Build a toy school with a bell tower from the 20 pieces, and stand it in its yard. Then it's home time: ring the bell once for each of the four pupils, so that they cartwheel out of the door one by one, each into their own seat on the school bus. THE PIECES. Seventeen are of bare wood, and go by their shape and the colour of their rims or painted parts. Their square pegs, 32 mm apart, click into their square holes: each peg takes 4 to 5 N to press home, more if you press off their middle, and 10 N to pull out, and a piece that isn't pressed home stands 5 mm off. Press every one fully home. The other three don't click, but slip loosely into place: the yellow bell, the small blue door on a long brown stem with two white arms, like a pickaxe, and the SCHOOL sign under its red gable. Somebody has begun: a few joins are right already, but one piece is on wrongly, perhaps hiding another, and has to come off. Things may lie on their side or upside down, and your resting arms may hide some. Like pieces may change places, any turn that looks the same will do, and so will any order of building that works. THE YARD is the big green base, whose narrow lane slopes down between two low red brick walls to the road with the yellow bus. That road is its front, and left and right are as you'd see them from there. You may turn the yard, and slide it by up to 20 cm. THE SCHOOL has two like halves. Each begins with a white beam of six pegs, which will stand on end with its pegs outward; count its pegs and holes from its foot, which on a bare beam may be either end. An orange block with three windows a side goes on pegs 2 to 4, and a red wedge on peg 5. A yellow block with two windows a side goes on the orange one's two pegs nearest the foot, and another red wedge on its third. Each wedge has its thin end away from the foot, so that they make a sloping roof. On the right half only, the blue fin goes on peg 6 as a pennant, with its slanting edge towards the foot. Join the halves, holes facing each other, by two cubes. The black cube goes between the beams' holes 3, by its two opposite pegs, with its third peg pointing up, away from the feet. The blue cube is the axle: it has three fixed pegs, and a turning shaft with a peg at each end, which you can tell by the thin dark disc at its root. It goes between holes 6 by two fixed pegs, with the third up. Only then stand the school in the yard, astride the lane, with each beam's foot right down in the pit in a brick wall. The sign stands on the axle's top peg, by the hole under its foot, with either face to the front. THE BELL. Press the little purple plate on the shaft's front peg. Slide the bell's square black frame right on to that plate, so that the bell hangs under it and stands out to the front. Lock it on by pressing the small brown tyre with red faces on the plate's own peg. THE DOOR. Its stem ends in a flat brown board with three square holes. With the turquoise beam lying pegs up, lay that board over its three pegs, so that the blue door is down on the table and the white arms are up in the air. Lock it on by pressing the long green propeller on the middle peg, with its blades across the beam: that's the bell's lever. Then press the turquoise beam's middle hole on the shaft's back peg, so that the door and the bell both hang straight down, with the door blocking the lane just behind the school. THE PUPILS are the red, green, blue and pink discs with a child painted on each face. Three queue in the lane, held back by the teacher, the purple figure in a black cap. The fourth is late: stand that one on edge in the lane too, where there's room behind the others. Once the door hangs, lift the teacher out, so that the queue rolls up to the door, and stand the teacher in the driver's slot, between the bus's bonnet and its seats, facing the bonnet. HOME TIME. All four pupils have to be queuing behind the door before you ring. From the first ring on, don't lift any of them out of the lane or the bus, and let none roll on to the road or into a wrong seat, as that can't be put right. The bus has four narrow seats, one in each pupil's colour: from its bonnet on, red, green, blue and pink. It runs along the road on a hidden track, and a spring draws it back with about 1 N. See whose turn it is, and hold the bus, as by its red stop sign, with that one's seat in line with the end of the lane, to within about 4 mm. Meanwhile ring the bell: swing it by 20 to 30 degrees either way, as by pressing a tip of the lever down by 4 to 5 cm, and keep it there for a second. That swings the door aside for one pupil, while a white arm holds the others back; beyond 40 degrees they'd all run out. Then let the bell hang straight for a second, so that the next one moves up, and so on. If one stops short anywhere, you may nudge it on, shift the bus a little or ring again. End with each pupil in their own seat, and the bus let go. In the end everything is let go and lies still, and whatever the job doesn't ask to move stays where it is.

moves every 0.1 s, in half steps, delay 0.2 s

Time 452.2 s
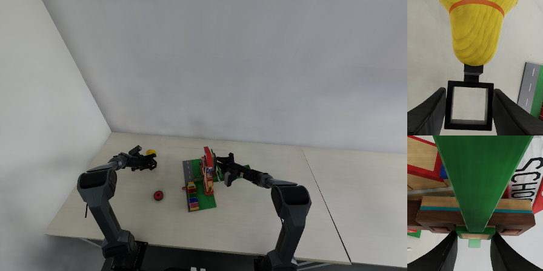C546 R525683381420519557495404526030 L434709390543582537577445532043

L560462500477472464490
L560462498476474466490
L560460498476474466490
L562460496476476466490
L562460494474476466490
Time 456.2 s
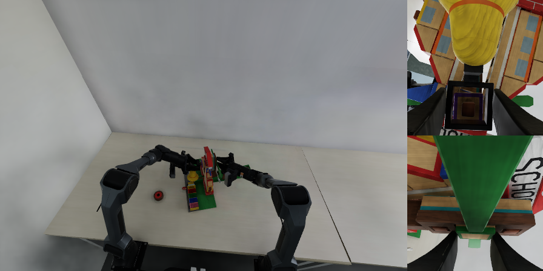C546 R525683381420519557495404526030 L500686373587549502484525595043

L502492500
L500494500
L500496500
L500496500
hold
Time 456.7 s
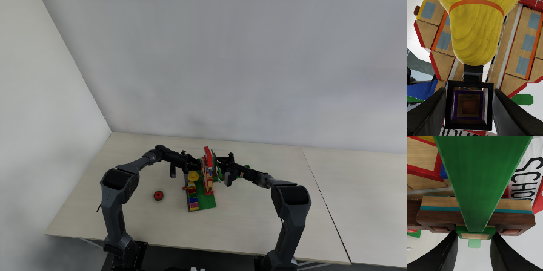C546 R525683381420519557495404526030 L500685373587548503483526595043

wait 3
L502500500
L504498500
L504498502
L506498502498500500490
L504500502
hold
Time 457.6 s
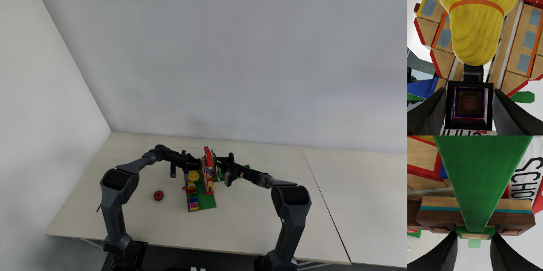C546 R525683381420519557495404526030 L501684374588548503483525595043

L500506498
L500506498
L500506498
L500506498
L500506498
L500504498
L500504498
L500504500
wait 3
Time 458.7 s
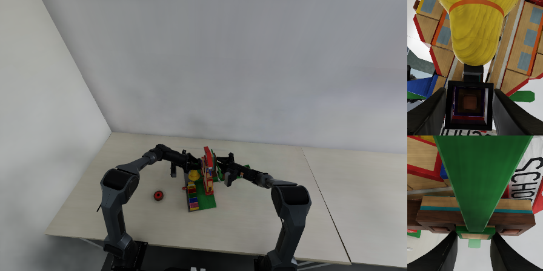C546 R525683381420519557495404526030 L501684374588548503483526595043

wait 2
L502500500
L504500498
L506500500
L506500500
L506500502
L506500502
L508502501
